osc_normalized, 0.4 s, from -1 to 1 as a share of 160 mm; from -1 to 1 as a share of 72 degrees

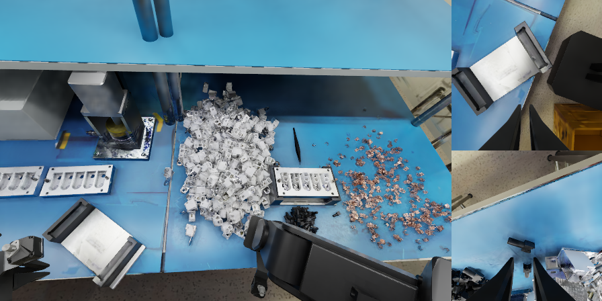R 501 -210 13, 20 -9 -98, 39 92 0, 22. L 452 205 133, 11 -32 -94, -94 -34 0, 9. Camera 432 -68 553, 50 -10 -86, -7 -99 8

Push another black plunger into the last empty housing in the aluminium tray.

[0.007, 0.013, 0.008, 0.000, 0.000, 0.000, 0.58, 0.000, 0.000, 0.000, 0.000, 0.000, 0.000, 0.82]
